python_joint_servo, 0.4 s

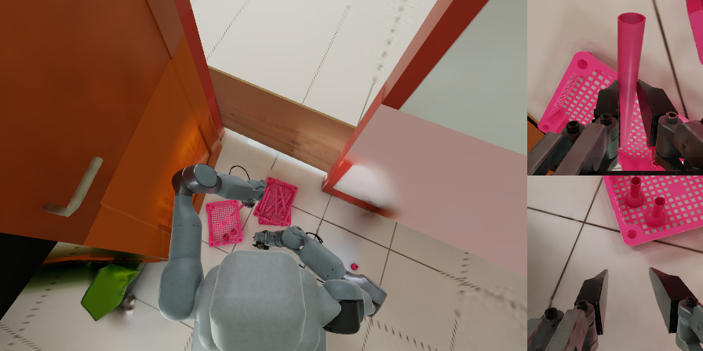R joints -62 58 -20 102 -12 -28 -43, 228 52 122, 2 61 -79, 100 -3 0, 36. L joints -23 -84 116 -78 -132 37 -29, 427 117 114, 4 21 -98, -69 -70 -18, 15. Camera 72 -5 1491, 36 2 -93, 5 -100 0
right.servo_j([-1.076, 1.013, -0.355, 1.782, -0.214, -0.489, -0.756])
right.gripper.move(0.036)
left.servo_j([-0.404, -1.460, 2.016, -1.360, -2.310, 0.654, -0.501])
left.gripper.move(0.015)

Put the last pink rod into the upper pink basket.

right.servo_j([-1.126, 0.867, -0.303, 1.829, -0.177, -0.414, -0.767])
right.gripper.move(0.037)
left.servo_j([-0.353, -1.487, 1.920, -1.191, -2.565, 0.667, -0.554])
left.gripper.move(0.000)
